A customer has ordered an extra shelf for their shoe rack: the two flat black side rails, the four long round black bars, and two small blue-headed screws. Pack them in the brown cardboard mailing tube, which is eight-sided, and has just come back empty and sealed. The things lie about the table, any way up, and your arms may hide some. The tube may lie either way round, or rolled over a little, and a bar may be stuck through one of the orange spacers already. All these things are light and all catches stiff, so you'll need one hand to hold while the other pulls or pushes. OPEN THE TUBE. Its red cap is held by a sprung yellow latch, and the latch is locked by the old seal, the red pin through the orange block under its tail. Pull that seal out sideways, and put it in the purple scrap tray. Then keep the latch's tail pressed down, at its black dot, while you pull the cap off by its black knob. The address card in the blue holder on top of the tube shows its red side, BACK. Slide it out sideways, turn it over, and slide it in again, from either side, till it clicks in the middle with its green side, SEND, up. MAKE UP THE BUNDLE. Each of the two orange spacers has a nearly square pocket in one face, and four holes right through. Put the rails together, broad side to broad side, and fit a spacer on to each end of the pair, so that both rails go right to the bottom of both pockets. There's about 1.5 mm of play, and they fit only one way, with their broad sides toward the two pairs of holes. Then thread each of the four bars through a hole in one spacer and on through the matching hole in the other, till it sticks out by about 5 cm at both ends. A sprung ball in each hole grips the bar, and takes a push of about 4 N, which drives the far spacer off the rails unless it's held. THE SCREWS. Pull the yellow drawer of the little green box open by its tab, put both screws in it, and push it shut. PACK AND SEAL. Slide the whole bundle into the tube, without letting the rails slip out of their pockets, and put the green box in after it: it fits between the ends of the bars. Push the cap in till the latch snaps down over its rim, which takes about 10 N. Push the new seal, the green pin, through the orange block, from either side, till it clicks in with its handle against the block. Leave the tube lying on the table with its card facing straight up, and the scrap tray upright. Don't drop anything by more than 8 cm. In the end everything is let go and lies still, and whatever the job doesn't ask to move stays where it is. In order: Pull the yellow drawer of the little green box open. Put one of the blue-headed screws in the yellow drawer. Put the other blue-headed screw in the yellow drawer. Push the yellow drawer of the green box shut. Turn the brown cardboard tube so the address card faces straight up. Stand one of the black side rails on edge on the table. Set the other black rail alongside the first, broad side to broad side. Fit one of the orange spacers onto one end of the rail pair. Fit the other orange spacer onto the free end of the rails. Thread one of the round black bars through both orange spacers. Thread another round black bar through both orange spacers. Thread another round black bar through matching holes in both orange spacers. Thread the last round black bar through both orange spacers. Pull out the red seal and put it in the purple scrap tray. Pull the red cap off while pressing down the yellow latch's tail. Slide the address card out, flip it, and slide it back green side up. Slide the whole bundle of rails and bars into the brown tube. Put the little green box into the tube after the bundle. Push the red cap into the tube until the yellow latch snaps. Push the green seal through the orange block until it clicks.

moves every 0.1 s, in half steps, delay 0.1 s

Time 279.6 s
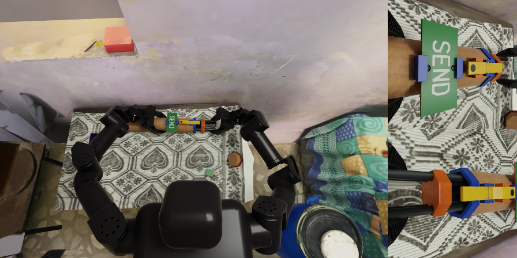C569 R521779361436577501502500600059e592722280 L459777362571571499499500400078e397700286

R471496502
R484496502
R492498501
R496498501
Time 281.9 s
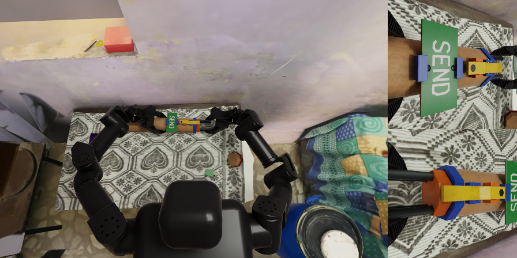C569 R515778361436577502501499600059e589722282 L459777362571571499499500400078e397700286

hold
R496502499
R490502501
R490502501
R490502501
R488502500
R490502501
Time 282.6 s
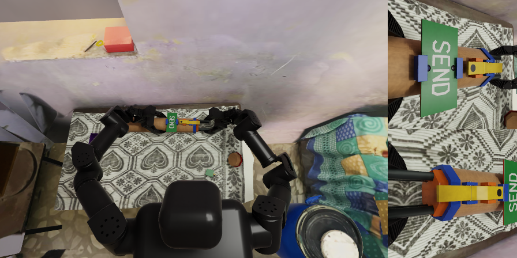C569 R513779361436577502501499600059e588723282 L459777362571571499499500400078e397700286

R496500499
hold
hold
hold
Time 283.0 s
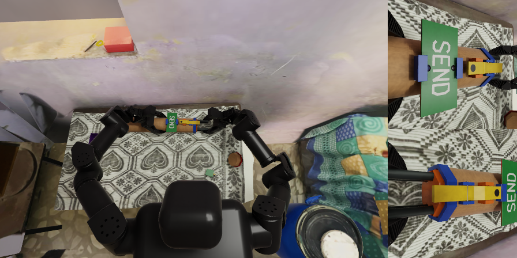C569 R512779361436577502501499600059e587723282 L459777362571571499499500400078e397700286

R490502501
R482502500
R480500499
R490500501
R490500501
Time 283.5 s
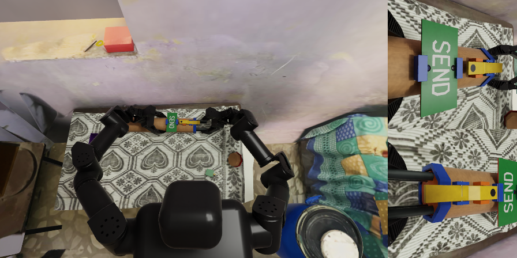C569 R509779362436577502501499600059e585723283 L459777362571571499499500400078e397700286

R488500500
R486500500
R486500500
R488500500
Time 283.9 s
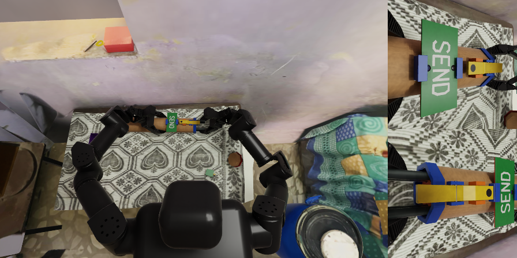C569 R507779362436577502501499600059e584723284 L459777362571571499499500400078e397700286

R492500499498500498518
R498500500498500498518
R500500500500498500515
R500502498500498500507
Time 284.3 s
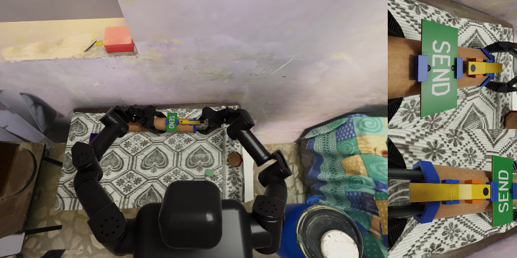C569 R505779362436577502501499600074e583723284 L459777362571571499499500400078e397700286

R500502498
hold
hold
R501502496
R503502496
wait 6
R520486499
R540472499
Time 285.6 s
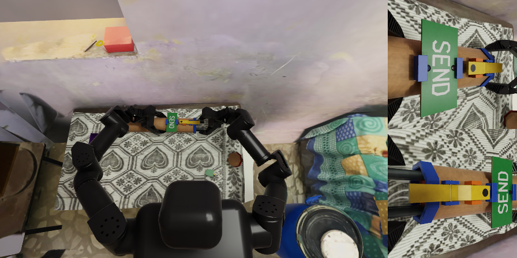C569 R506778361436577501501499600076e584723284 L459777362571571499499500400078e397700286

R559448500
R563432494500502502500
R548446460503506508500
R530468425502510512500
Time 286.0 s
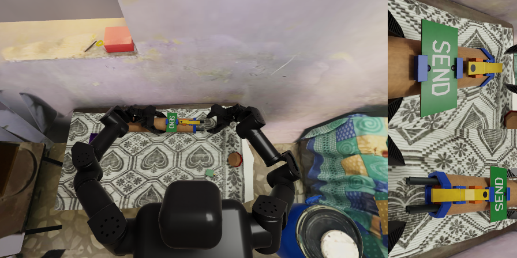C569 R518766359435576503503498600076e595720278 L459777362571571499499500400078e397700286

R524492398500510514500
R526496397504512515500
R529502393502512514500
R527502391500510516500e548498371
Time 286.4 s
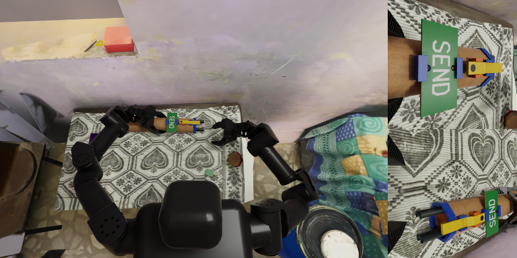C569 R523765338427568509511498599076e608721257 L459777362571571499499500400078e397700286

R529502393502510516460e540488366
R529502391502512516460
R531502391500512514460
R531502391500512514474
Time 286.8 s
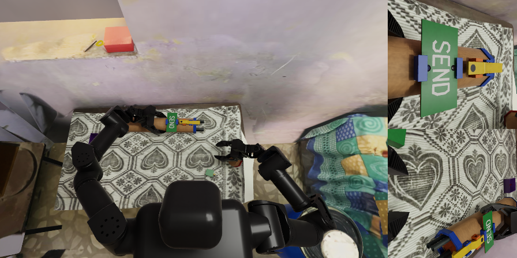C569 R527765319421560516518498598046e615718233 L459777362571571499499500400078e397700286

R531504391500514514487
R531506393500514516494
R526522413500510512500
R523538433499510508500
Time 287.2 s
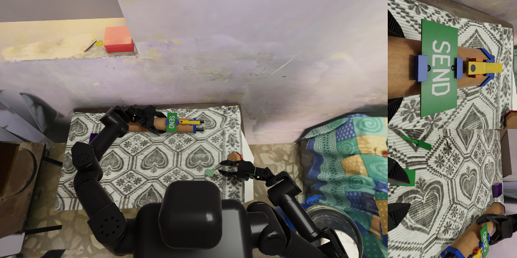C569 R533765296416549523526499597027e614710207 L459777362571571499499500400078e397700286

R516550460497506506500
R511558481
R505546495
R502532498e484520496
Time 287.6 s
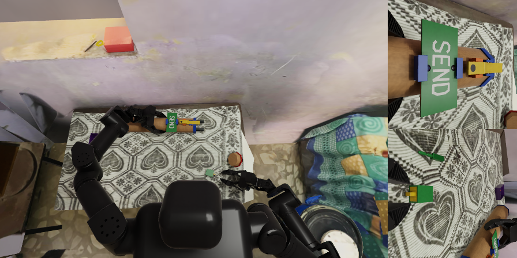C569 R535775290416548524528501596027e610709200 L459777362571571499499500400078e397700286

R502516502e487514494
R500504502
hold
hold
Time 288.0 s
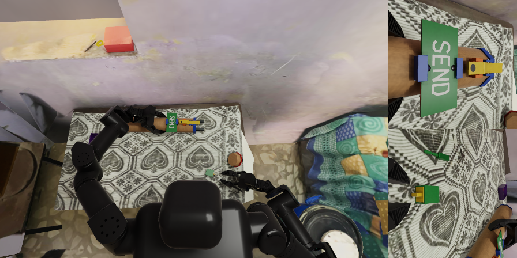C569 R535777290416548525528501596027e609712201 L459777362571571499499500400078e397700286

hold
R487508506
R474514511
R468518514
R466518514
R472514510
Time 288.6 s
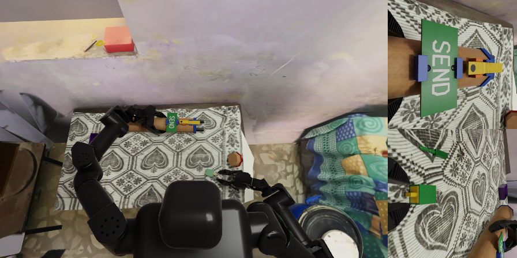C569 R530780292416548525528500596027e607715202 L459777362571571499499500400078e397700286

R479512509
R491508507500502500474
R497504504500502500474
R502502500500500500482
